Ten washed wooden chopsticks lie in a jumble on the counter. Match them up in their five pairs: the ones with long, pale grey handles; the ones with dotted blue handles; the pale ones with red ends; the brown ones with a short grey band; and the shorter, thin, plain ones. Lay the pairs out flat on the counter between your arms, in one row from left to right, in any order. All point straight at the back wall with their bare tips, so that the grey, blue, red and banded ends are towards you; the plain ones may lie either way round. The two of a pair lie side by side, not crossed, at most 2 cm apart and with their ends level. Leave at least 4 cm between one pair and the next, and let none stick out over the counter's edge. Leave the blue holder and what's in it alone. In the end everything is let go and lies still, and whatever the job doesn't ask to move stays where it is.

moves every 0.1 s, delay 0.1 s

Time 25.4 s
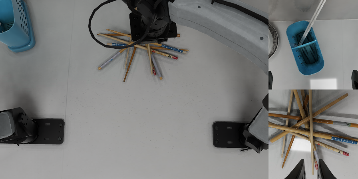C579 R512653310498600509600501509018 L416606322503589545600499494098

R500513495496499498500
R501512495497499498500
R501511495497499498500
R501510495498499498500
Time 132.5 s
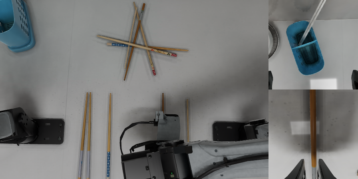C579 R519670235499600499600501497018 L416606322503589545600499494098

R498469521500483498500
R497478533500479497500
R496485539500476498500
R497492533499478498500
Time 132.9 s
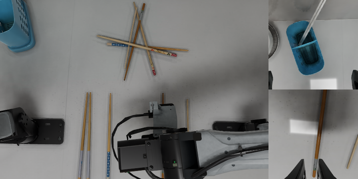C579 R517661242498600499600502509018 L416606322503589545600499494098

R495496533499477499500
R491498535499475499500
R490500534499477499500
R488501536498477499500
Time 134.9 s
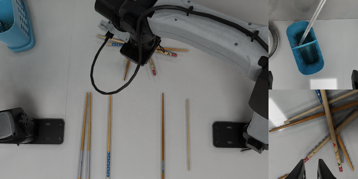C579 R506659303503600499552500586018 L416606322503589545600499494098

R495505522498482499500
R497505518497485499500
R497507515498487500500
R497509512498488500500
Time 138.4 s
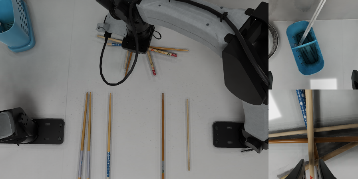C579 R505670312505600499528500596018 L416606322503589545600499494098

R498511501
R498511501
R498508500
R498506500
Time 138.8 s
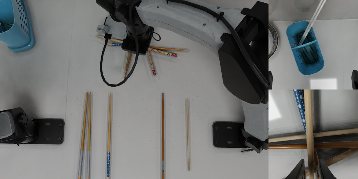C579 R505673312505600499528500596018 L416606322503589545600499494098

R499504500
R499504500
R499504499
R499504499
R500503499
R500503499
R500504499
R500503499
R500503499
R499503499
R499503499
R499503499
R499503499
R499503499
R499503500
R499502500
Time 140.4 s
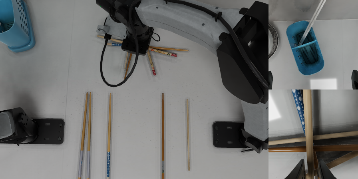C579 R505674312505600499528499596018 L416606322503589545600499494098

hold
hold
hold
hold
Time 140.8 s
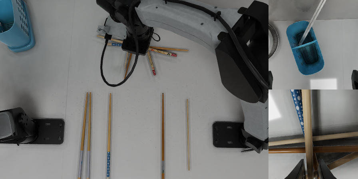C579 R505674312505600499528500596018 L416606322503589545600499494098

R499500499500500501495
R499499500500500501495
R500500500500500500494
R500500499500500500495
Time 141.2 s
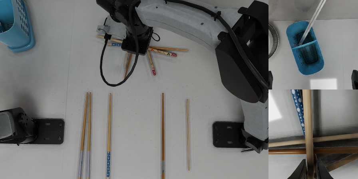C579 R505674312504600498528500596013 L416606322503589545600499494098

R500499499500500500495
R500500499500500500495
R500500499500500500495
R501500499500500500495
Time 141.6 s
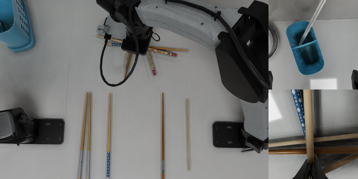C579 R505674312504600498528500596006 L416606322503589545600499494098

R501499499500500500495
R500499499500500500507
R501499499
R501500499
hold
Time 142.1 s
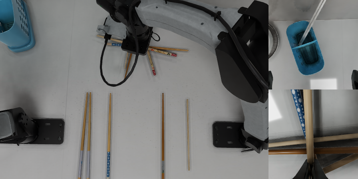C579 R505674312504600498528500596006 L416606322503589545600499494098

hold
R500497500
R499495501
R499487501
R499479501
R498471500501501501500
R499467499501502501500
R500469489501509501500
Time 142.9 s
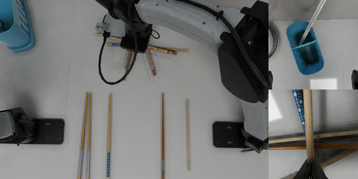C579 R504671313504600498528501596006 L416606322503589545600499494098

R500469481501516501500
R499473468501523502500
R498478457502526502500
R499484463501520502500
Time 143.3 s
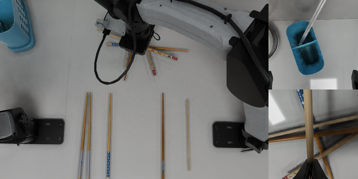C579 R505666308505600497541500591006 L416606322503589545600499494098

R497487464502521503500
R496488465503524503500
R497488470503521503500
R494487465503522504500
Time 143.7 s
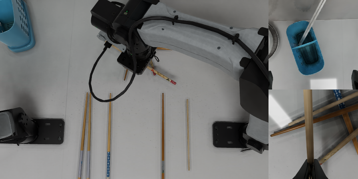C579 R505666296506600496557500582006 L416606322503589545600499494098

R494488463503524504500
R497489469503521504500
R496488466503523504500
R495489464504525504500
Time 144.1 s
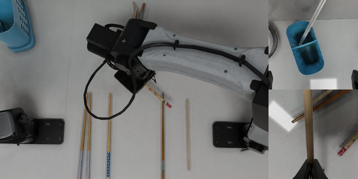C579 R505665284505600496571499570006 L416606322503589545600499494098

R496489469503522504500
R495489466503522504500
R496490465503525504500
R497490471503522503500
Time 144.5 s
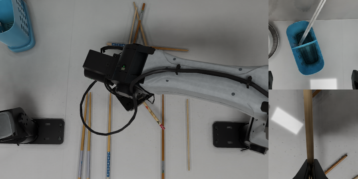C579 R504665273504600496583499556006 L416606322503589545600499494098

R497490466503523503500
R497490464503525503500
R499491470503522503500
R499492467503523503500
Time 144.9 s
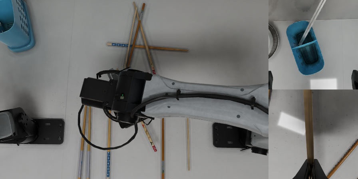C579 R503665261504600496592498539006 L416606322503589545600499494098

R498494466504526503500
R499494473503522503500
R499500473503523503500
R499505479503525503500
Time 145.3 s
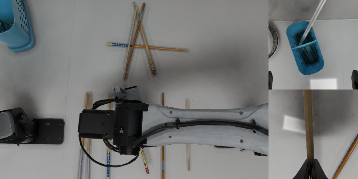C579 R502665250504600497597497522006 L416606322503589545600499494098

R499504485503521503500
R498507489503516503500
R497510495503512503500
R498513498503509503500
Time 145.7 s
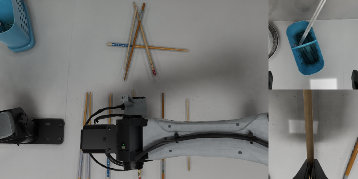C579 R502668245503600497600498505006 L416606322503589545600499494098

R498510499503506502500
R498510499503504502500
R498509500503502501500
R499509500503501501500
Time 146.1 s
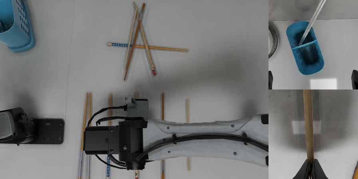C579 R502672245501600497600499499006 L416606322503589545600499494098

R500509501503501500500
R500508501503501500500
R500507500503501500500
R501507500503501500500
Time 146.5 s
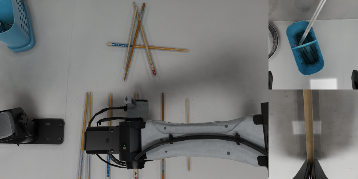C579 R502675244501600497600499498006 L416606322503589545600499494098

R501504500503500500500
R501502501
hold
hold
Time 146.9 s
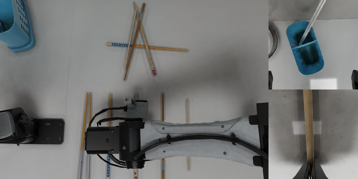C579 R502676244501600497600499498006 L416606322503589545600499494098

hold
R502500501503500500500
hold
R502500502
R501500502
R500500502
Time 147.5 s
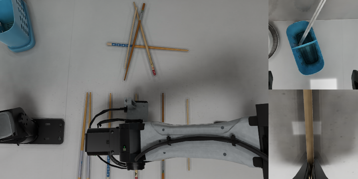C579 R502676244501600498600499499006 L416606322503589545600499494098

hold
hold
hold
hold
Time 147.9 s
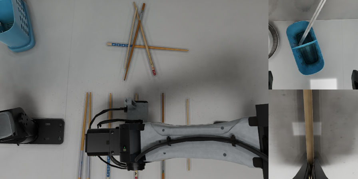C579 R502676244501600498600499499006 L416606322503589545600499494098

hold
hold
hold
hold
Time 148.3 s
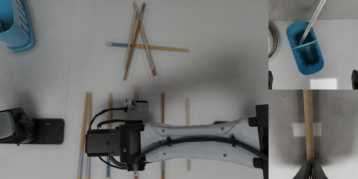C579 R502676244501600499600499498006 L416606322503589545600499494098

R501499500500500500514
R501499500500500500512
R501499500500500500507
hold
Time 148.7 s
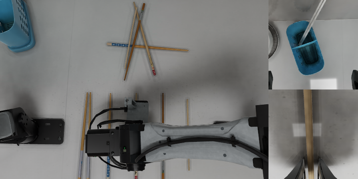C579 R502676245501600500600499498018 L416606322503589545600499494098

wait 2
R499497500
R497494500500500501500
R497486500
R497478500
R496467501
R495459502500501503500
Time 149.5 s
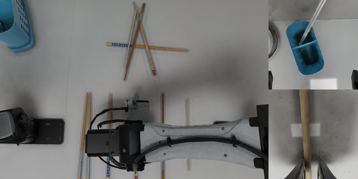C579 R503675245502600500600498498018 L416606322503589545600499494098

R496459514500502503500
R498464525500503501500
R500475538
R501483546499502500500
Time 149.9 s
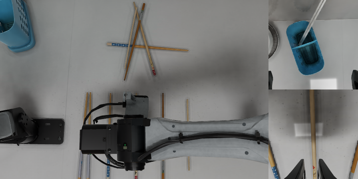C579 R501665248500600500600500496018 L416606322503589545600499494098

R501488545
R499490544499499501500
R495490544
R494493545500498501500
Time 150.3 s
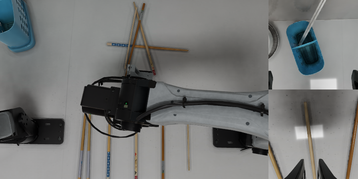C579 R502663263500600500600499491018 L416606322503589545600499494098

R495497532
R497499532499498500500
R497499536
R495497544499499501500
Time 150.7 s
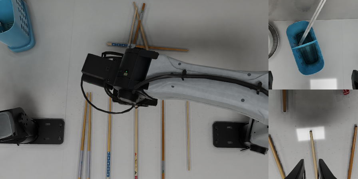C579 R502662274500600500599500490018 L416606322503589545600499494098

R495498536
R496498534
R497498535499498500500
R495498543
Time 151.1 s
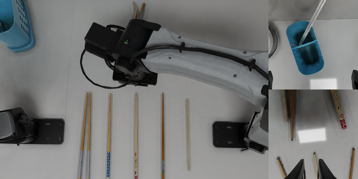C579 R502662286500600500599500487018 L416606322503589545600499494098

R497499535
R499499535499499500500
R499499536
R496498544499499500500
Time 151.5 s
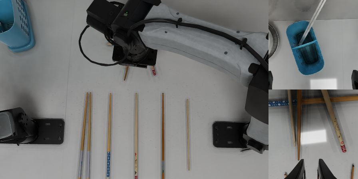C579 R502662298500600500599500486018 L416606322503589545600499494098

R498499535
R501500535499500500500
R501499535
R498499542499500500500
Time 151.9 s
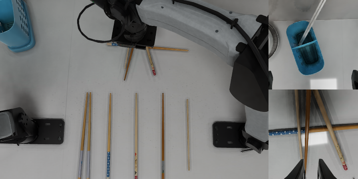C579 R501662309500600500599500484018 L416606322503589545600499494098

R499500534
R503501530
R503501524498499499500
R501501525
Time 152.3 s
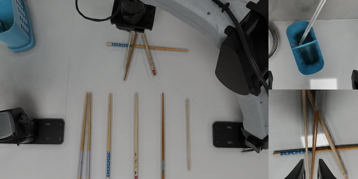C579 R501661320500600500598500482018 L416606322503589545600499494098

R501501523498500500500
R503502517
R502504513
R502505510
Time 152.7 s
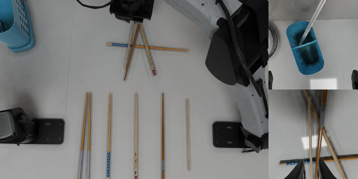C579 R501662326500600500598500482018 L416606322503589545600499494098

R500506510
R500508509
R500509508
R500509506
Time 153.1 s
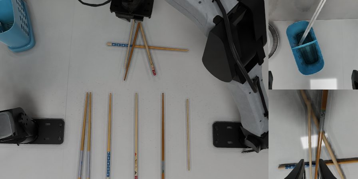C579 R501663328501600499598499482018 L416606322503589545600499494098

R499510506
R499511506
R500511505
R501510504
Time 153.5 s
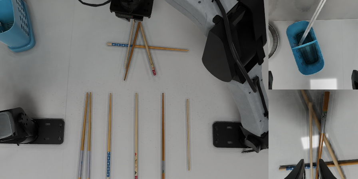C579 R501663328500600500598500482018 L416606322503589545600499494098

R501509504
R501508504
R501508505
R501508505
R501508504
R501507504
R501507504
R501507504
R501507504
R501507504
R501507504
R501507504
R501507504
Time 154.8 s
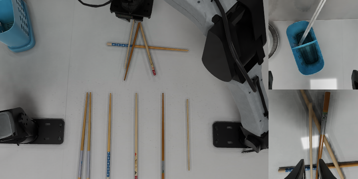C579 R501664328500600499598500482018 L416606322503589545600499494098

R500505502
R498502500
R497500499
R498500499
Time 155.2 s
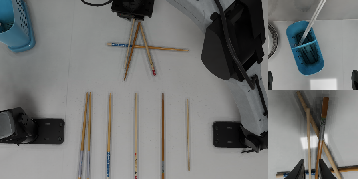C579 R502666330501600499598499482018 L416606322503589545600499494098

R498499499
R498499499
R498500499
R498500499
R498499499
R498499499
R498502499499501501493
R498504499499501501493
R497511499
R498516499
R498517499
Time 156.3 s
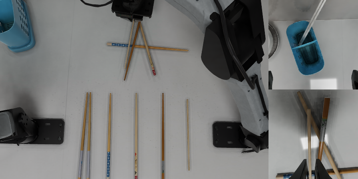C579 R502667330501600499598499482011 L416606322503589545600499494098

R497515501
R495512502
R495510502
R496510501
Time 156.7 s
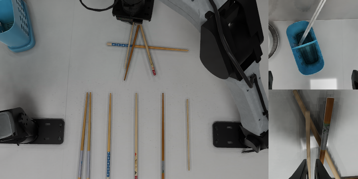C579 R501672330501600499598499482011 L416606322503589545600499494098

R497510500
R498509499
R498509499
R498506499
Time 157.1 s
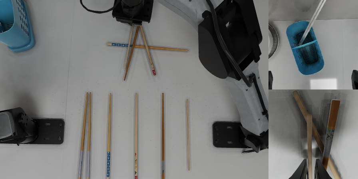C579 R501675330501600499598499482011 L416606322503589545600499494098

R497503500
R497502500
R498501499
R498501499
